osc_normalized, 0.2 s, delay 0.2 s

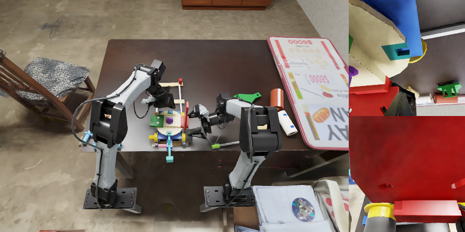R 296 -93 97, -5 91 -41, 100 3 -6, 97. L 376 -13 129, -11 -55 -83, 98 -22 1, 0. Camera -98 -2 843, 51 -2 -86, -2 -100 2

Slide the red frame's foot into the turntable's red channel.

[0.001, -0.033, 0.015, 0.000, 0.000, 0.000, -1.00, 0.000, 0.000, 0.000, 0.000, 0.000, 0.000, 1.00]
